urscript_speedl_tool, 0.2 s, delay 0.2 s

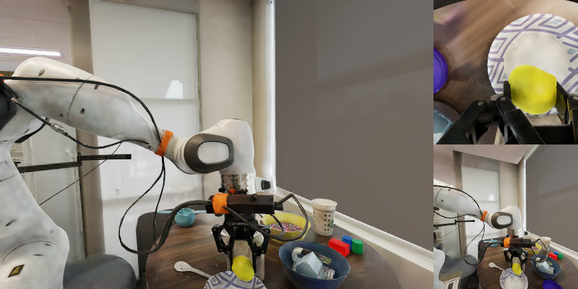R 57 317 477, 4 99 -15, -97 8 24, 49. Camera 407, 0 6 100, 100 2 0

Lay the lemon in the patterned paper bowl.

speedl(in_tool([-0.002, -0.002, -0.001, -0.01, -0.01, 0.00]), a=5)
rq_move(227)
